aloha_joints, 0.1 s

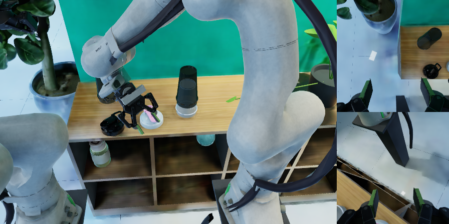R joints 28 25 23 -117 -6 96 -151, 247 -6 392, -46 -52 -72, -53 81 -25, 66. L joints 6 -64 6 -160 1 126 9, 350 366 691, 50 1 -86, 3 -100 1, 88. Camera -427 -18 1092, 73 -6 -68, -8 -100 0
[0.106, -1.110, 0.100, -2.789, 0.011, 2.197, 0.152, 1.00, 0.482, 0.432, 0.401, -2.038, -0.113, 1.672, -2.629, 0.75]

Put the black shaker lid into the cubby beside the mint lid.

[0.106, -1.110, 0.100, -2.789, 0.011, 2.197, 0.152, 1.00, 0.406, 0.477, 0.408, -1.959, 0.020, 1.689, -2.564, 0.75]
